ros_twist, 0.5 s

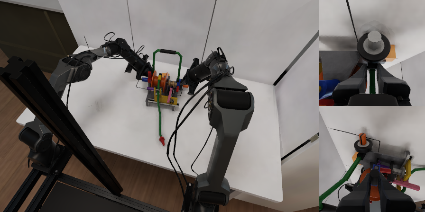R 447 -137 144, 25 47 -85, -94 -8 -32, 15. L 502 39 75, 6 -71 -70, 100 9 0, 18. Camera -159 -195 799, 55 16 -82, 29 -96 0

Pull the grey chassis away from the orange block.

right_twist: {linear: {x: 0.018, y: -0.001, z: 0.002}, angular: {x: -0.01, y: 0.02, z: 0.03}}
right_gripper: {position: 0.000}
left_twist: {linear: {x: -0.002, y: 0.001, z: 0.000}, angular: {x: 0.00, y: 0.00, z: 0.00}}
left_gripper: {position: 0.000}
